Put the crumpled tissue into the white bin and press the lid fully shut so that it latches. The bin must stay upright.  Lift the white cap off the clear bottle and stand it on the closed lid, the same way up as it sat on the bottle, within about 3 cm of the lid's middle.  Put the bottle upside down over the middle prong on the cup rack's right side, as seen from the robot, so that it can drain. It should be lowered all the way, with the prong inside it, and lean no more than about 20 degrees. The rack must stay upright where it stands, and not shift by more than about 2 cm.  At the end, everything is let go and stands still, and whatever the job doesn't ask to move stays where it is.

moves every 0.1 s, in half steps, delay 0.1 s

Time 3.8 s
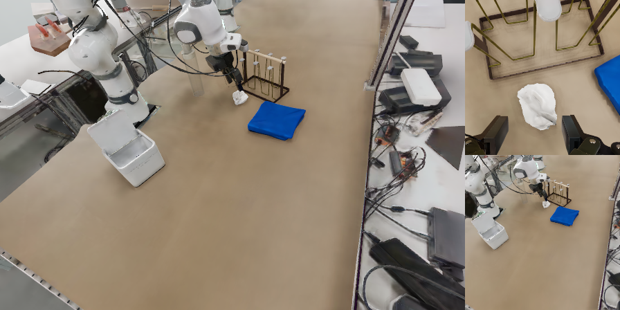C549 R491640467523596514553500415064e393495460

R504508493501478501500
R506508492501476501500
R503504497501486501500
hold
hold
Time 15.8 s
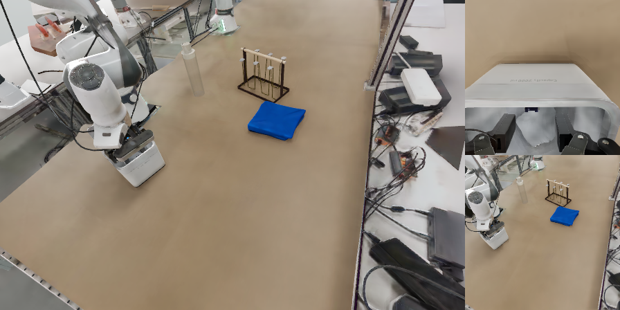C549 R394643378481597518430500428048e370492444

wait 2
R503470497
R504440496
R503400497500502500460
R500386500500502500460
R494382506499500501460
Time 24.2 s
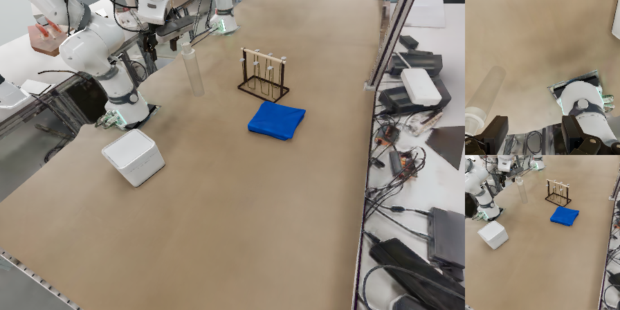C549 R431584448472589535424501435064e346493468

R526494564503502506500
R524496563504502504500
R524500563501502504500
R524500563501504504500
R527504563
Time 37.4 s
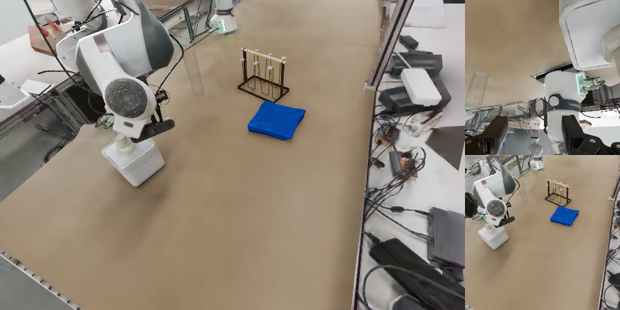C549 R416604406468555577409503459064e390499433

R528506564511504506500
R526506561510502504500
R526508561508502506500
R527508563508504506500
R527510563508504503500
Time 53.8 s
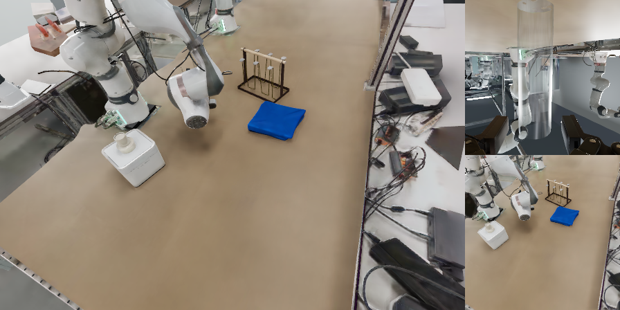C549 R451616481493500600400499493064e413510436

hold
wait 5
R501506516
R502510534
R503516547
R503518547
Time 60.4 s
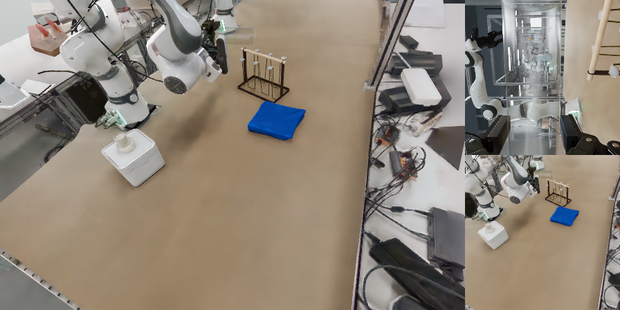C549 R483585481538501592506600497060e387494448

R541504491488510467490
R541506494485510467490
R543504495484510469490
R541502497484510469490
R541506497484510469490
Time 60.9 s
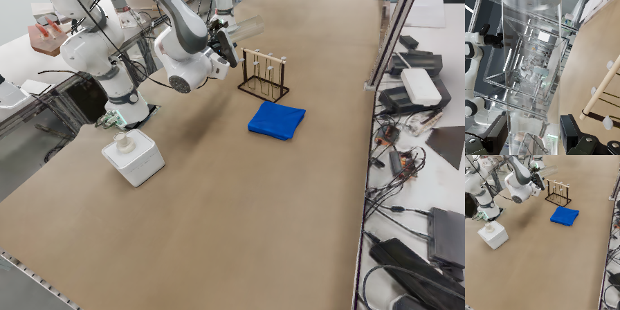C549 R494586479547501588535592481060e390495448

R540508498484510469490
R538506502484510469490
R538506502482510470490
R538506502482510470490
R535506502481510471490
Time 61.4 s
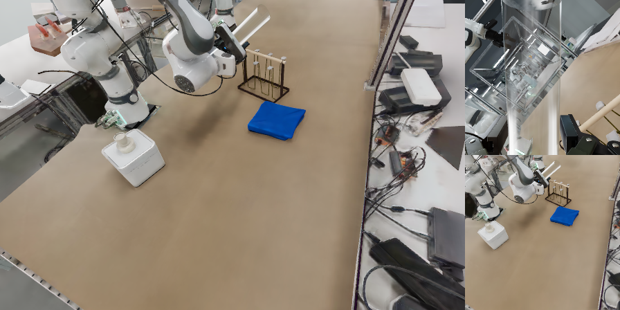C549 R505589479555500584557573463060e394496448

R534508504479510470490
R532508505479510470490
R531506506481510471490
R527506505479510473490
R524504505478510474490
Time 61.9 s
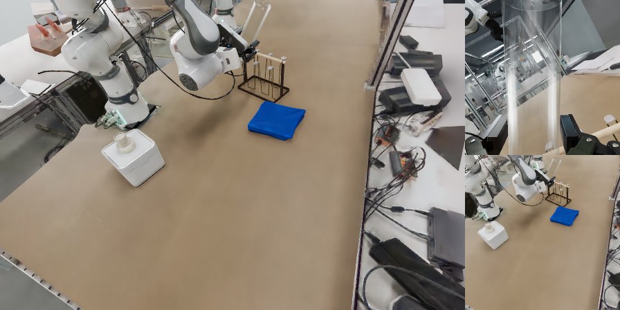C549 R512591479562500579569549446060e397497449

R514502503488506484490
R511500503489506486490
R511500500485506481490
R513502505486506483490
R511502506483508480490
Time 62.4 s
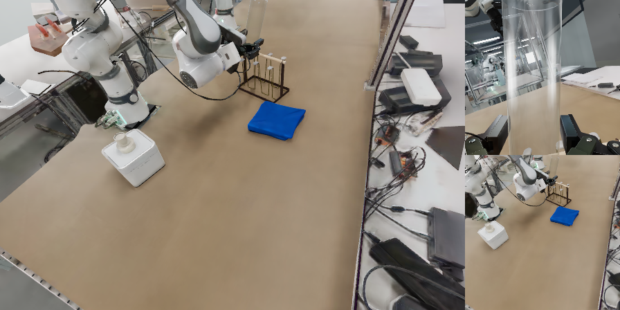C549 R517592481566500575572526436060e397497450

R511502503478510474490
R508502503478510477490
R508498503481510480490
R504496502489506488490
hold
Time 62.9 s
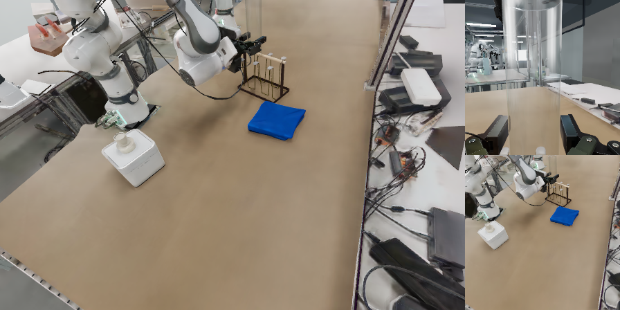C549 R519592481572499569569501428060e397497451

hold
R500496497
R500496497
hold
hold
hold
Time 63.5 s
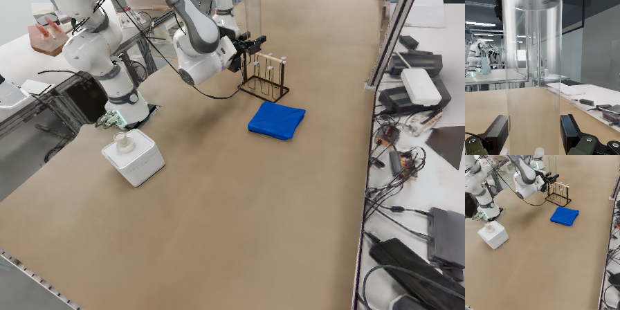C549 R519592481572499569569501428060e398497451

hold
R499516499
R497532497
R499544499
R500542500
R504548502
R504556502
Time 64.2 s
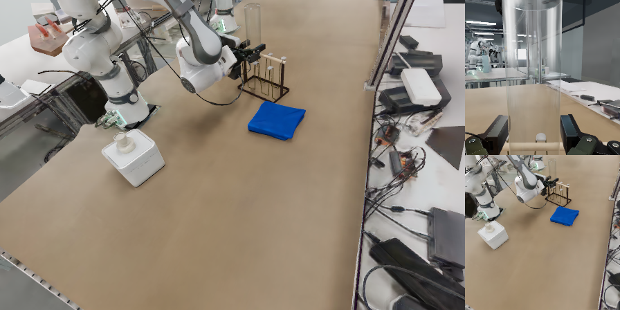C549 R518602481572500570570501428060e405501449

R506564500
R507564499
R506562500
R507562502
R506560500e556544529
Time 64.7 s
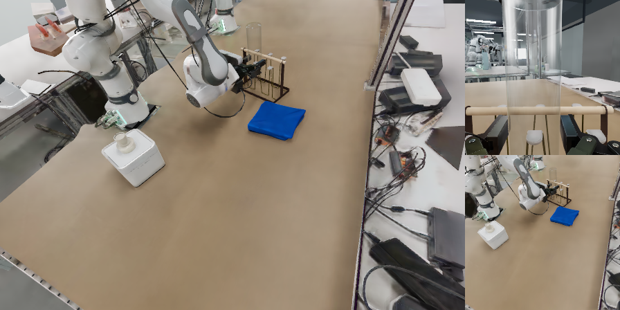C549 R519619481572500570570501428060e417510448

R506556503
R504536507
R503528500
R502526493
R501530499
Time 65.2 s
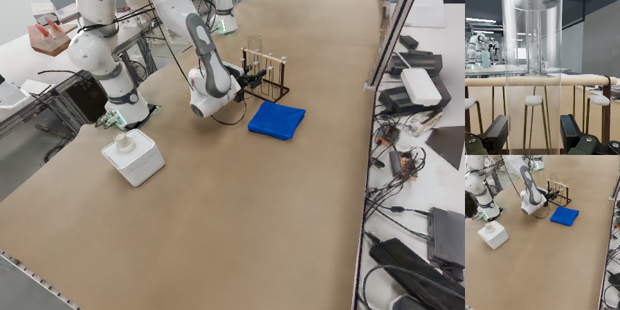C549 R519629481572500569569501428060e427517454

R503524506
R503516500
R502512496
R501516499
R503516503e516520531
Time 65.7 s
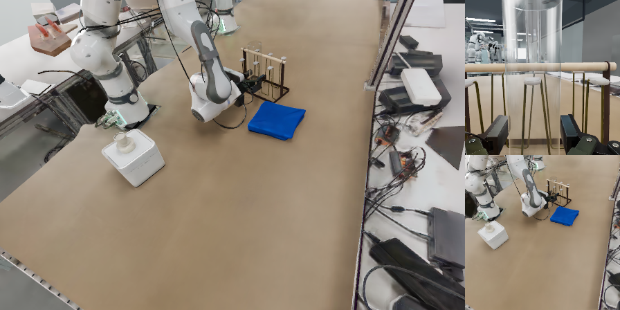C549 R519634481572500570570501428060e431522458

R501516501e516522537
R501516504
R503510500
R503502494
hold
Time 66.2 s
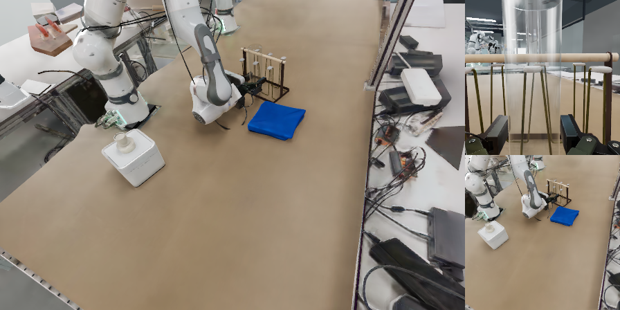C549 R520637481572500569569501428060e433525462

hold
hold
hold
R500500500500500500514
R500500500500500500505
R500500500500500500505
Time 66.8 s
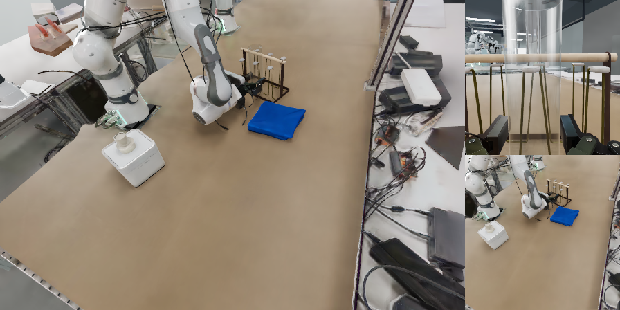C549 R520637481572499570570501428062e433525462

Re502504517
R493486493e494494523
R485474487
R468460470
R456454457
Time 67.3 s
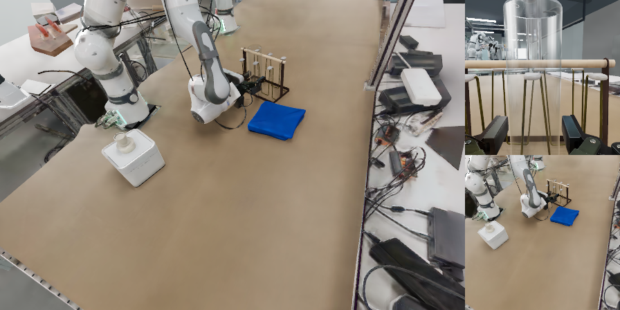C549 R517632479572500570570500428064e431523465

R456458457e476470501
R465470470e486484514
R473482484
R478488485
R483486483
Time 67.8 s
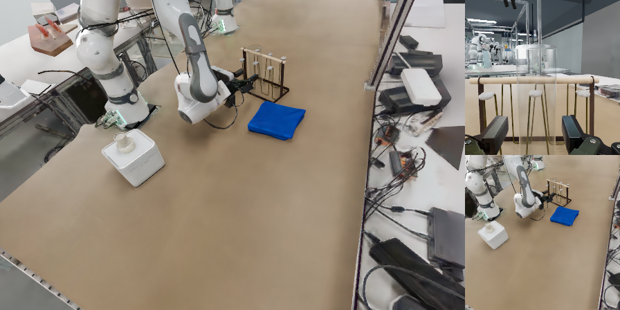C549 R509625471572500570570501428064e427518465

R486488488e498498516
R489492494e502504526
R489492494
R490492490
R489490486
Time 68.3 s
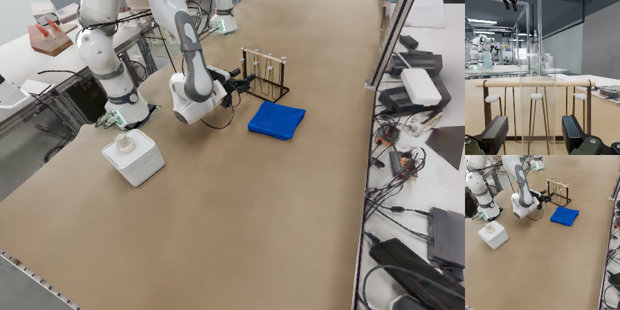C549 R506623468572500569569500428064e426517467

R489490488e501504518
R492494494e505510528
R497498500
hold
R500498494
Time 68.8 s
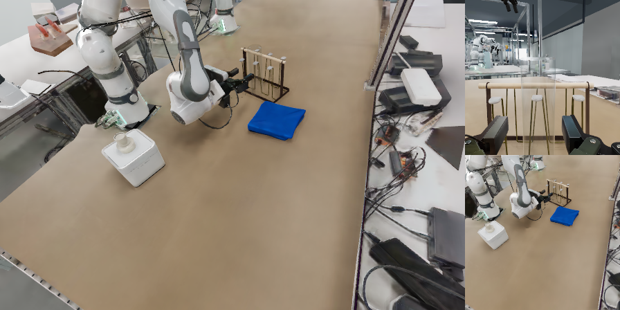C549 R504622467572500570570500428064e427518470

hold
hold
hold
hold
hold
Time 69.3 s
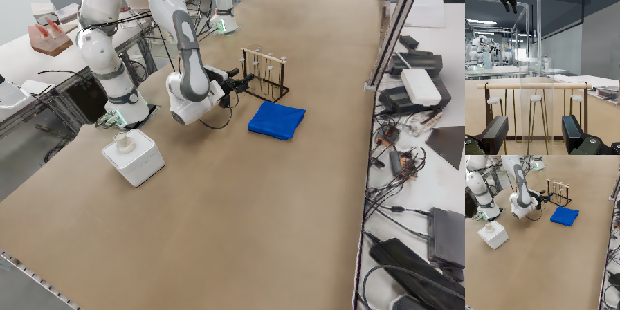C549 R504622467572499570570501428064e427518470

hold
hold
hold
hold
hold
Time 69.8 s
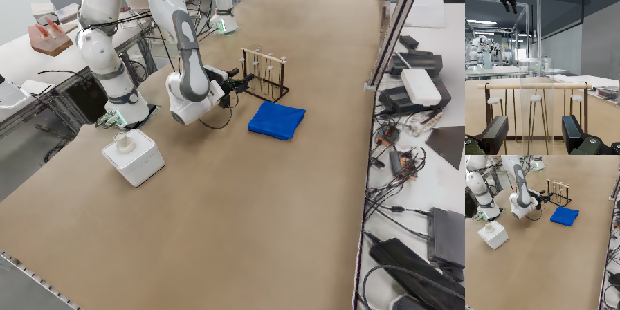C549 R504622467572499570570501428064e427518469

hold
hold
hold
hold
hold
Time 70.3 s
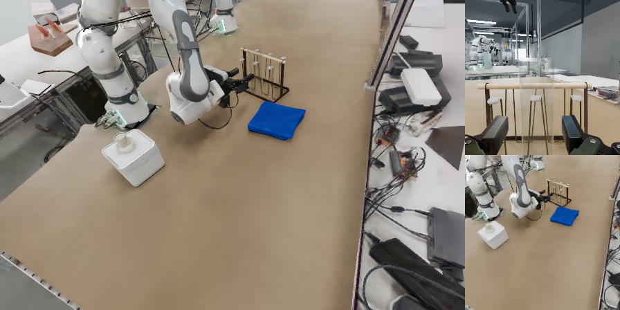C549 R504622467572499570570501428064e427518469

done
